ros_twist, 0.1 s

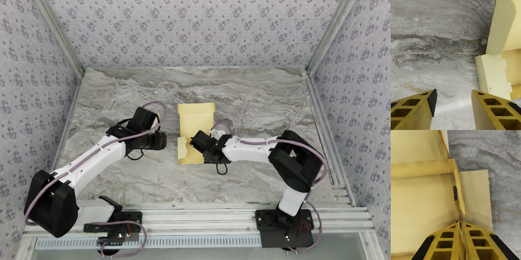R 252 -75 20, 43 -7 -90, -6 -100 5, 2. L 269 156 114, 44 -23 -87, -16 -97 18, 39. Camera -186 15 942, 52 -1 -86, -1 -100 0

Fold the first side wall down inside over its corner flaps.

right_twist: {linear: {x: 0.003, y: -0.001, z: 0.001}, angular: {x: 0.00, y: 0.00, z: 0.00}}
right_gripper: {position: 0.000}
left_twist: {linear: {x: 0.000, y: 0.000, z: 0.000}, angular: {x: 0.00, y: 0.00, z: 0.00}}
left_gripper: {position: 0.040}
